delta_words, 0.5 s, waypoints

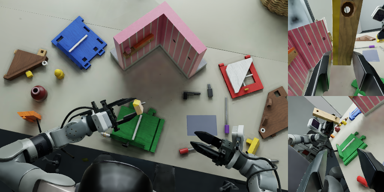R 140 829 97, -88 3 48, 34 73 59, 47. L -23 802 182, 92 -16 35, 38 31 -87, 30. Camera 936, 0 97 25, 100 0 0

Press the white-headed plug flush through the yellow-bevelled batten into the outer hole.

R right 89 down 9 near 21 tipaway 12 ccw 4 tipright 32 open 1 L right 18 up 3 away 59 tipaway 25 ccw 9 tipleft 21 close 30
